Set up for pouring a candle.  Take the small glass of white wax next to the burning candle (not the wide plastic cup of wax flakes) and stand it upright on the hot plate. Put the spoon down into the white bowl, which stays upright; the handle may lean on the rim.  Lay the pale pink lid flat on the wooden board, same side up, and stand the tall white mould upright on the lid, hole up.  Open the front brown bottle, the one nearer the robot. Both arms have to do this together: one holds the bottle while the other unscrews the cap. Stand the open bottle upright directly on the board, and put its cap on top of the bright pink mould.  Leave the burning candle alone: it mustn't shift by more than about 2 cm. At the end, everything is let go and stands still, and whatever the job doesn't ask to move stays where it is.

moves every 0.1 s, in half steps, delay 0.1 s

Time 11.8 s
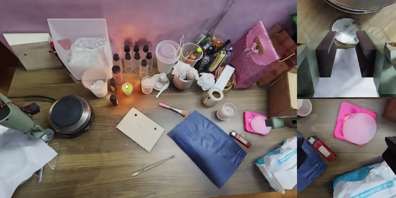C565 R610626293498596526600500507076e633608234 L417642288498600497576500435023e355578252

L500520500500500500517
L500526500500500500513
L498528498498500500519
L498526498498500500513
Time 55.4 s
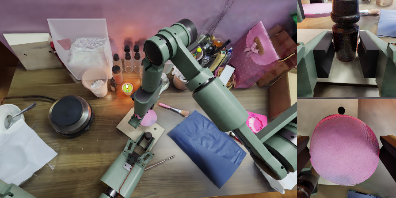C565 R500651303496600496558505581069e564583261 L507652286551526582585500448024e411590255

R457512478504502494500e457484482
R482502493e484494493
hold
hold
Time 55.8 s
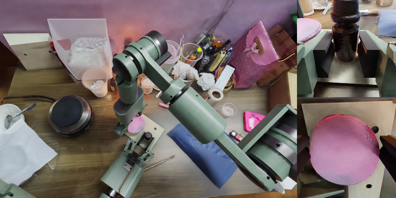C565 R492653299500600498560501580069e555581258 L507652286551526582585500448024e411590255

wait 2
R500506500
R500512500
R500516500
R500520498
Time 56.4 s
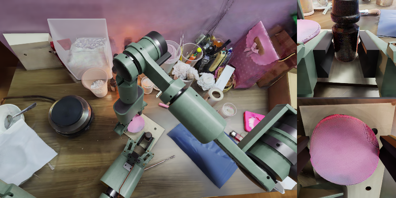C565 R492654300500600499560501580069e555581258 L507652286551526582585500448024e411590255

R500520498
R502520500
R500514500
R500506500
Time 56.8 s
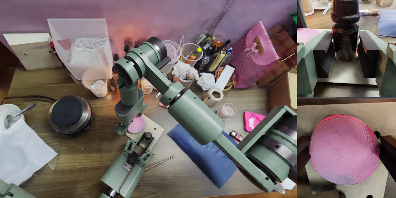C565 R492658300500600499561501580069e555581257 L507652286551526582585500448024e411590255

R500502500500500500514
R500502500500500500506
R500500500500500500505
hold
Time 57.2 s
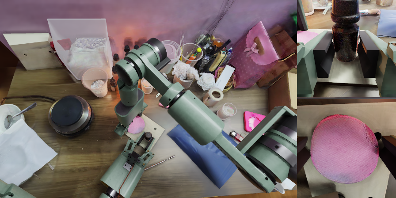C565 R492659300500600499561501580072e555581257 L507652286551526582585500448024e411590255

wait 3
R500494500
R500486500
R502478498
R502474498
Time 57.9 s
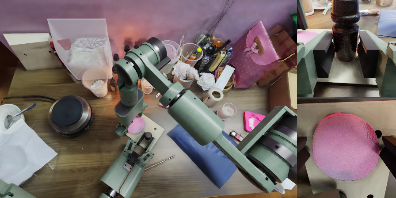C565 R492657299500600499560501580072e555581257 L507652286551526582585500448024e411590255

R504474494500504500500
R506476492
R508478490500504500500
R511478489500506500500
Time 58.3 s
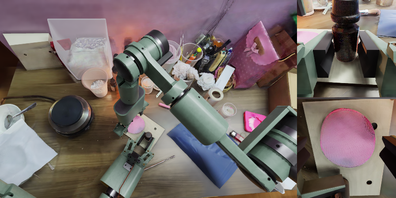C565 R492652298500600499562501579072e555582257 L507652286551526582585500448024e411590255

R513478487500508500500
R513480487500506500500
R513480489500504500500
R515480487500506500500e516506507
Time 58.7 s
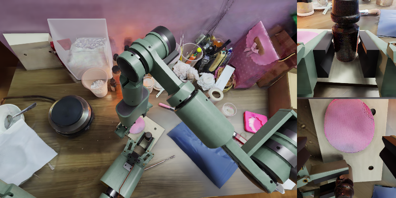C565 R495647296500600499565501576072e557584257 L507652286551526582585500448024e411590255

R515480485500506500496e516506507
R515482485
R515484485500504500495
R515484485500506500493
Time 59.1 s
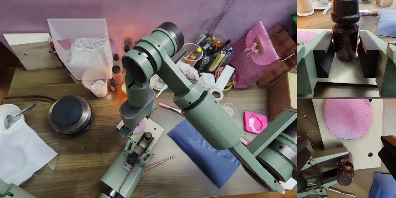C565 R498643293500600500568500573070e560585257 L507652286551526582585500448024e411590255

R515486485500504500492
R515486483500502500492
R517486483500504500492
R517486483500504500493
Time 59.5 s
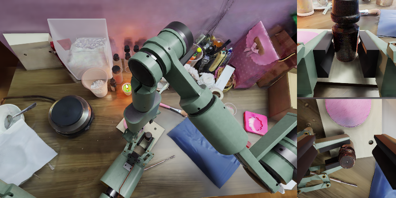C565 R501640289500600500570500571059e562588256 L507652286551526582585500448024e411590255

R517486483500502500492
R515484483500502500492e516504507
R515486483500504500492e516502509
R517486485500504500492
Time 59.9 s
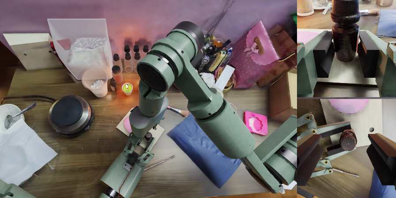C565 R505637286500600500572500569047e564589256 L507652286551526582585500447024e411590255

R515488487500502500493
R513490489500502500495
R504494494
hold
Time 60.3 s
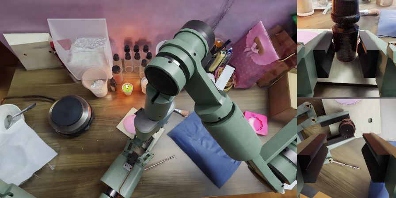C565 R507634283500600500573500568038e566590256 L507652286551526582585500447024e411590255

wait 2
R500506502
R498512506
R498518508
R497522510
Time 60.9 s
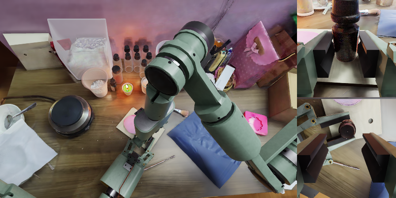C565 R507635284500600500573501568038e566591256 L507652286551526582585500447024e411590255

R498524506
R500526504
R500524502500500498495
R500522500500500498495e510502505
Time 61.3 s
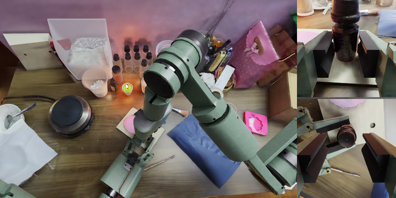C565 R506640285500600499573501568038e567592255 L507652286551526582585500447024e411590255

R500516500500498500492e512502507
R502508502
R500504500500500500484
R500502500500500500484
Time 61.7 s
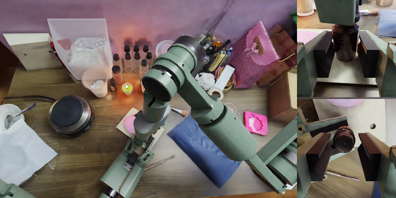C565 R507643285500600500573500568027e569592256 L507652286551526582585500447024e411590255

R500500500500500500484
R500500500500500500487
R500500500500500500492
R500500500500500500492
